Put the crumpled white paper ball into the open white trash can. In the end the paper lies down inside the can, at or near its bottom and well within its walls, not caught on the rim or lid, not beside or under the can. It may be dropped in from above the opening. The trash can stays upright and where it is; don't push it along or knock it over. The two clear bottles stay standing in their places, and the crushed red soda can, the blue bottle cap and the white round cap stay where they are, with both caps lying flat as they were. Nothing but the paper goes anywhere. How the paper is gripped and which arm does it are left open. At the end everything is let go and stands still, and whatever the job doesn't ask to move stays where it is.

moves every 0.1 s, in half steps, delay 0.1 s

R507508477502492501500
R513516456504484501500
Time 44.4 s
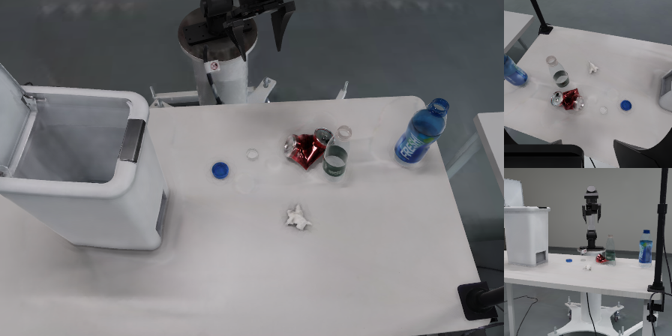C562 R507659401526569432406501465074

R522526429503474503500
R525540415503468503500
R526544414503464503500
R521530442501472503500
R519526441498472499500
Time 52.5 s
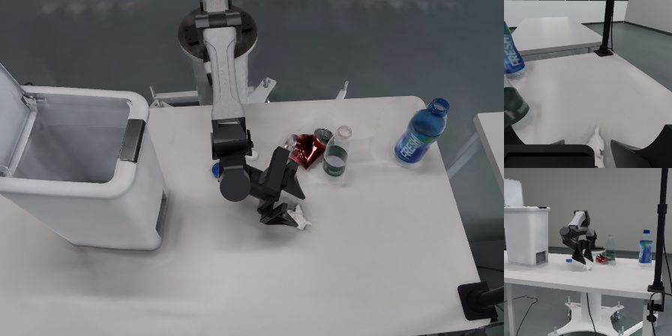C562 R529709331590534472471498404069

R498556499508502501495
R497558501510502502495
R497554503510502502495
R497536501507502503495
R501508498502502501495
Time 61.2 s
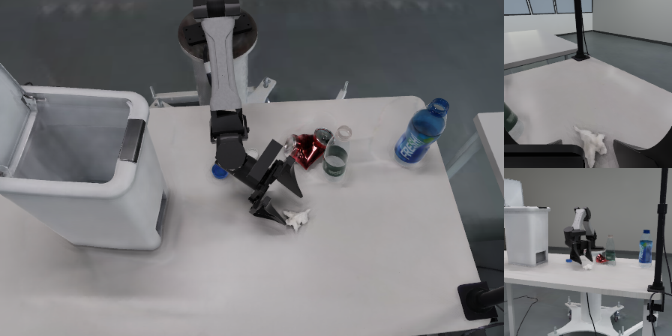C562 R525711331582527449447502415074

R515516478
R517514483
R517512483
R513510484
R510510485
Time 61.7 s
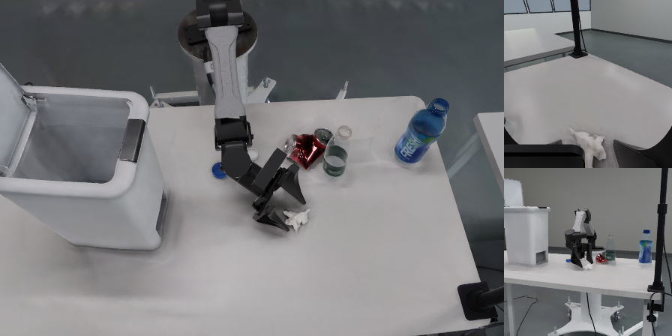C562 R527714330581528449446503416074

R509510484494502498500
R506508485494502498500
R506504485492502499500
R506498485492500499500
R506496485492500499500
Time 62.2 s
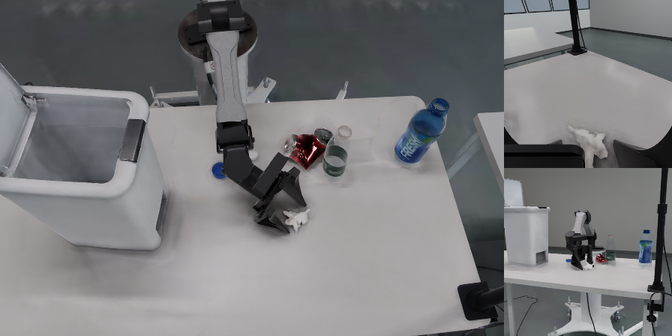C562 R528717330581529449445504416074

R508496486492500499500
R506496485492500499500
R505496487492500499500
R506494490492500499500
R503494493
R502494494
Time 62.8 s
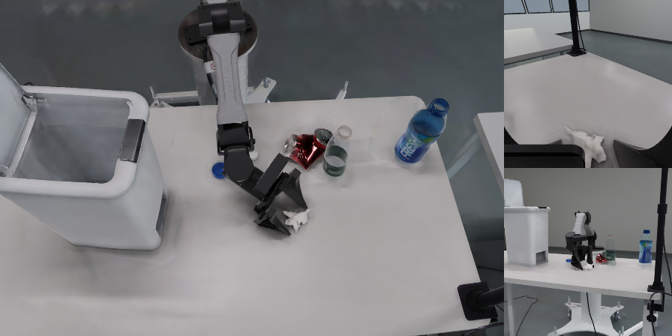C562 R528717328581527448445502416074

R501496496
R499496497
hold
hold
hold
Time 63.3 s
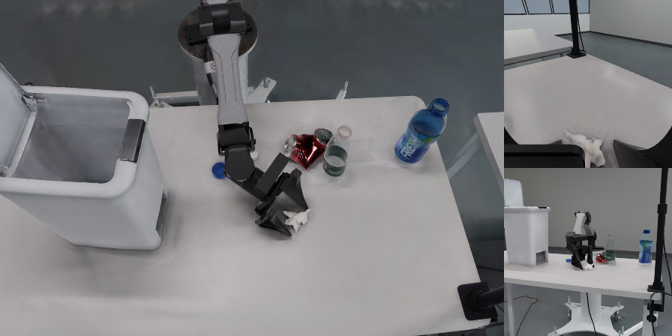C562 R529716328581526447445501416074

R500500500502500501495
R498500499502500501495
R500502500502500501495
R499504504503500499495
R498508506504500500495
R499508504504500500495
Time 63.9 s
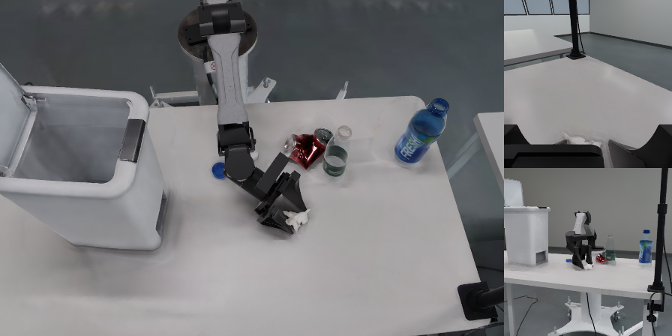C562 R529715327581526447445500416061

R500508504504500501495
R500508504504500501495
R499506504502500501495
R499504504502500501495
R499504502502500501495
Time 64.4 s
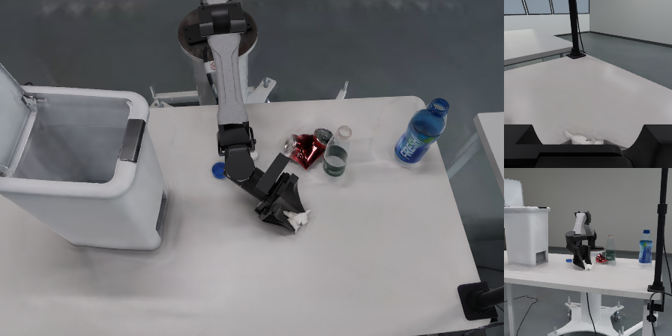C562 R529716328581526447445501416049

R499504502502500501495
R499502502500500500495
R499502502500500500495
R499502502500500500495
R499502502500500500495
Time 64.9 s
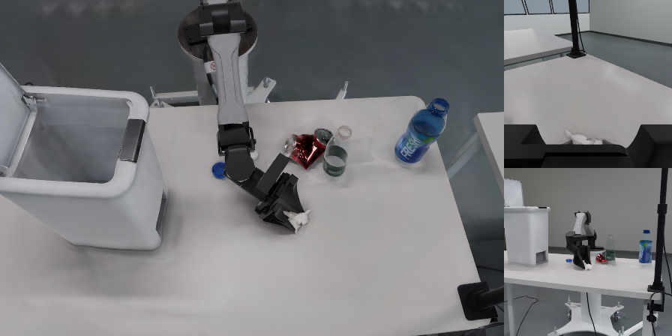C562 R529716328581526447445501416040

R499502502500500500495
R501502503500500500495
R499502502500500500495
R499496502500500500509
R500490500
